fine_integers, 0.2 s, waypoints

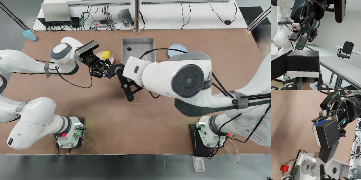R 210 49 457, 49 38 -78, 71 35 61, 32. L 228 153 408, -62 -78 -1, -76 61 21, 25. Camera -54 20 937, 35 1 -94, -1 -100 -1
21003,4909,45677,14114,23756,8967,3220,22828,15293,40761,8464,-13601,5332,2507

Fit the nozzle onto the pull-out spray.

21005,4911,45675,14044,23823,8800,3242,22814,15137,40659,8496,-13679,5529,22
